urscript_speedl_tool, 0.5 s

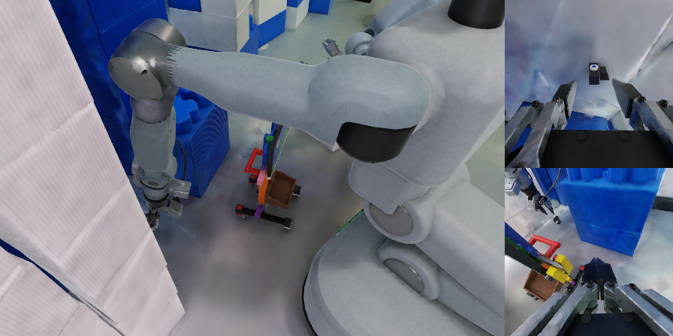R 108 668 886, -79 59 -19, -16 11 98, 2. L -313 886 540, -26 97 1, -3 0 -100, 48. Camera 1000, 0 75 67, 100 0 0

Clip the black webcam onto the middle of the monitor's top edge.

speedl(in_tool([0.000, 0.000, 0.000, 0.00, 0.00, 0.00]), a=5) # right
rq_move(248) # right
speedl(in_tool([-0.024, 0.002, 0.026, 0.02, 0.01, 0.02]), a=5) # left
rq_move(133) # left
